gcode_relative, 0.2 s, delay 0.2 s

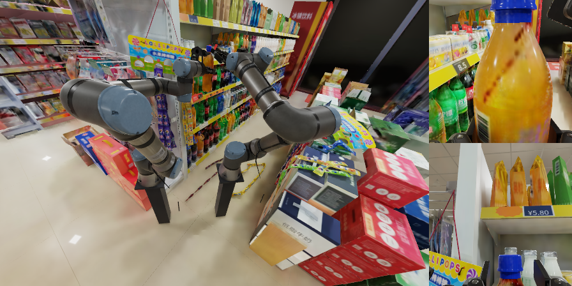R 359 -142 1249, 58 72 38, 78 -63 0, 49. L 390 -114 1139, 84 -50 -19, -51 -86 0, 69. Camera -576 3 1346, 75 -17 -63, -14 -99 9

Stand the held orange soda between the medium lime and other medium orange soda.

T1 G91 G1 X2.8 Y4.0 Z-0.3 A0.0 B0.0 C0.0 S49.6
T2 G91 G1 X0.0 Y0.0 Z0.0 A0.0 B0.0 C0.0 S29.1
